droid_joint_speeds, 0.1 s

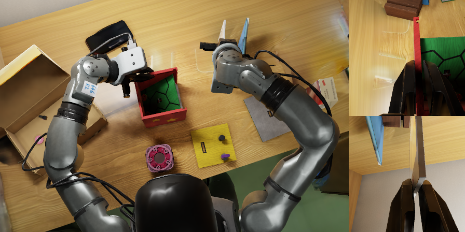R joints -117 -63 100 6 -23 -23 58, 391 -153 193, 59 -14 -80, 22 97 -1, 4. L joints -92 45 -78 40 -54 9 -65, 367 30 135, 5 -77 -64, -100 -6 -1, 7. Camera 97 10 942, 19 -3 -98, -15 -99 0

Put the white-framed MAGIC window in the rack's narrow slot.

[0.10, -0.02, 0.03, 0.01, -0.10, 0.09, -0.08, 1.00, -0.01, -0.04, 0.00, 0.09, 0.01, -0.03, -0.04, 1.00]
